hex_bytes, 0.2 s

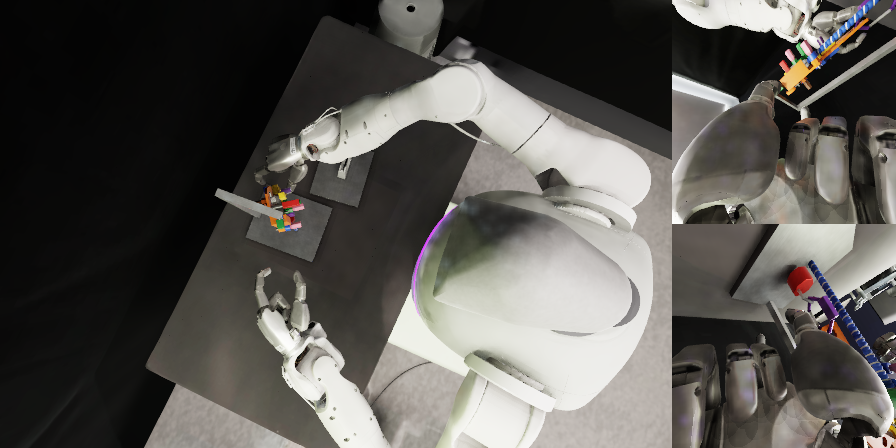R -166 989 202, -31 83 -46, 88 7 -46, 50, tips -58 -56 202, -55 -115 202, -29 -70 100, -9 -76 95, 8 -85 85. L -114 800 -35, 12 20 97, -99 3 12, 49, tips -51 68 197, -49 127 197, -23 78 97, -4 79 90, 17 85 83. Camera 1089, 0 100 9, 100 0 0

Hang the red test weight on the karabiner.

8167DD78480080080071E8008008008008008008008008008008008008008008008008008008008008007BA800800800800800800800800800800800800800800800
